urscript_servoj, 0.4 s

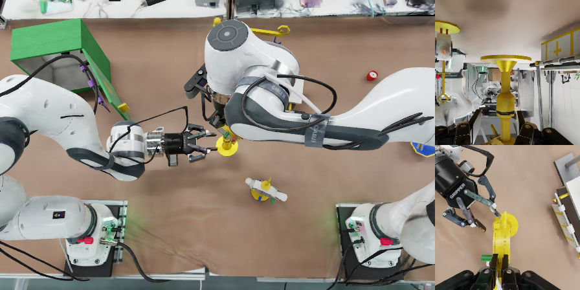R joints 48 8 16 -97 -4 105 13, 278 13 345, 0 0 -100, 80 -61 0, 6. L joints 3 12 -42 -156 -132 111 -5, 267 59 186, 8 -99 -11, 100 9 0, 46. Camera -38 26 1051, 32 2 -95, 0 -100 -2
servoj([0.8400, 0.1467, 0.2820, -1.6926, -0.0733, 1.8401, 0.2299]) # right
rq_move(236) # right
servoj([0.0561, 0.2116, -0.7389, -2.7214, -2.3094, 1.9405, -0.0930]) # left
rq_move(117) # left

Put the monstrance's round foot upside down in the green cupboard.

rq_move(255) # right
servoj([0.0391, 0.2804, -0.7308, -2.6818, -2.3416, 1.9530, -0.0369]) # left
